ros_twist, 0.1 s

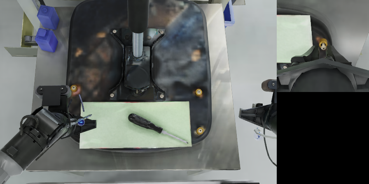R 226 -322 128, 49 -6 -87, 12 99 0, 24. L 201 183 95, 23 0 -97, -1 100 0, 13. Camera 27 3 919, 30 0 -95, -2 -100 0

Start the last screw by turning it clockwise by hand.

right_twist: {linear: {x: 0.000, y: 0.000, z: 0.000}, angular: {x: 0.00, y: 0.00, z: 0.00}}
right_gripper: {position: 0.024}
left_twist: {linear: {x: -0.001, y: 0.005, z: -0.006}, angular: {x: 0.01, y: 0.01, z: 0.06}}
left_gripper: {position: 0.006}
